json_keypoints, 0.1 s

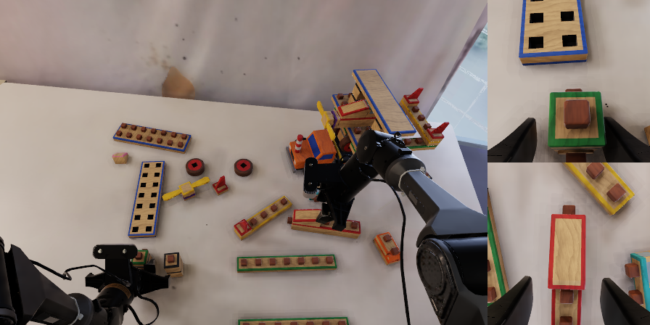R 386 -162 91, -1 26 -97, 100 -2 -2, 48. L 228 228 22, 70 10 -71, 12 -99 -2, 49. Camera 2 -36 733, 60 8 -79, 13 -99 0
{"right": {"points": [387.3, -192.9, 207.4, 351.4, -161.4, 92.1, 419.8, -162.7, 90.8]}, "left": {"points": [144.1, 216.4, 107.2, 232.2, 193.5, 21.7, 224.2, 262.2, 23.0]}}

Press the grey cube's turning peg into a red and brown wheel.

{"right": {"points": [387.4, -192.7, 207.4, 350.8, -161.6, 92.1, 420.4, -162.7, 90.7]}, "left": {"points": [145.9, 214.5, 106.8, 235.3, 190.6, 22.7, 227.0, 259.9, 23.1]}}
